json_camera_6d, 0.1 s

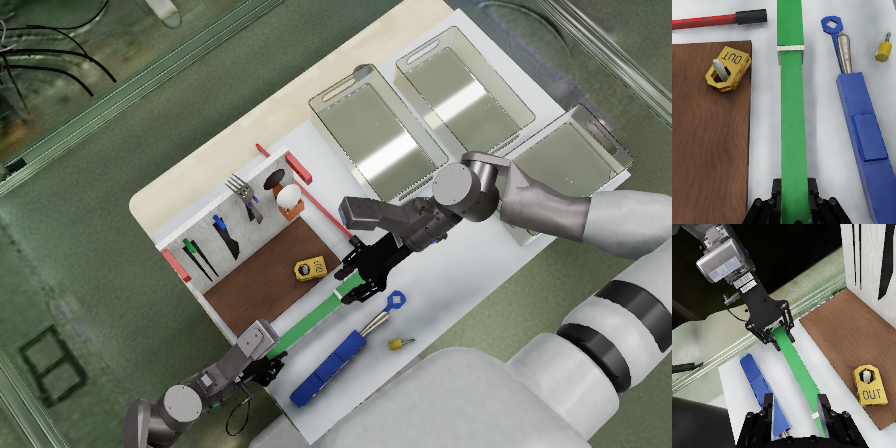R 16 102 1074, -68 58 45, -23 -75 62, 41. L -107 225 1161, 54 -18 82, 63 73 -25, 23. Camera 1206, 0 -31 -95
{"right": {"position": [0.016, 0.102, 1.074], "rotation": [-0.700, -0.318, -0.640, -0.232, -0.746, 0.624], "gripper": 0.041}, "left": {"position": [-0.107, 0.225, 1.161], "rotation": [0.556, -0.657, -0.510, 0.634, 0.731, -0.250], "gripper": 0.023}}

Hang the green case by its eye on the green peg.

{"right": {"position": [0.017, 0.106, 1.063], "rotation": [-0.664, -0.430, -0.611, -0.155, -0.721, 0.676], "gripper": 0.042}, "left": {"position": [-0.110, 0.223, 1.144], "rotation": [0.448, -0.664, -0.598, 0.711, 0.670, -0.212], "gripper": 0.000}}
